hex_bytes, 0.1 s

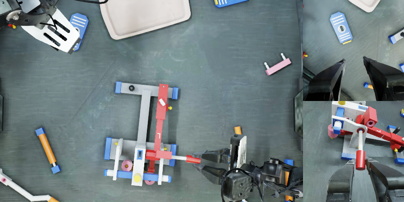R 118 783 -111, -87 47 13, 3 -22 97, 15. L -186 709 166, 11 99 4, 80 -6 -60, 30. Camera 871, 2 100 3, 100 -2 0

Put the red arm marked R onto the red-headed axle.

800800800800800800FFF7FA7A38098028078027CE
